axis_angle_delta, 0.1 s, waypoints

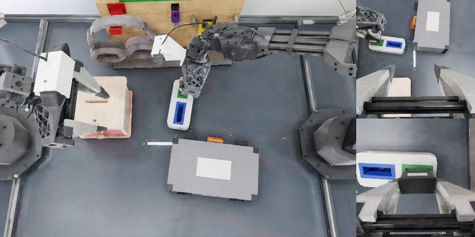R 168 -36 62, -9 22 -97, 99 -12 -12, 46. L 1 134 300, 0 -70 -71, -100 1 -1, 60. Camera -163 -9 792, 30 -1 -96, 0 -100 1

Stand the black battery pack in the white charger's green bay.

right position: -0.3 0.8 0.0; rotation: -0.54 -0.83 0.13 7.7; gripper: 3.1
left position: 0.0 0.0 0.0; rotation: 0.24 0.76 0.60 0.1; gripper: 6.0
